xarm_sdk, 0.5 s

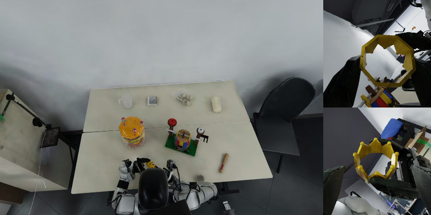R 171 12 199, 32 67 66, 52 46 -72, 75. L 180 28 217, -12 -85 52, -63 -34 -70, 52. Camera -106 -13 1159, 57 -3 -82, -5 -100 0
right.set_servo_cartesian([171.4, 11.9, 199.4, -47.3, -11.7, -36.3])
right.set_gripper_position(784)
left.set_servo_cartesian([180.1, 28.5, 216.6, -53.6, -29.6, 151.9])
left.set_gripper_position(538)

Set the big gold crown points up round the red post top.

right.set_servo_cartesian([176.8, 22.1, 212.9, -47.1, -12.2, -36.6])
right.set_gripper_position(114)
left.set_servo_cartesian([180.2, 28.3, 216.4, -53.5, -29.6, 151.8])
left.set_gripper_position(106)
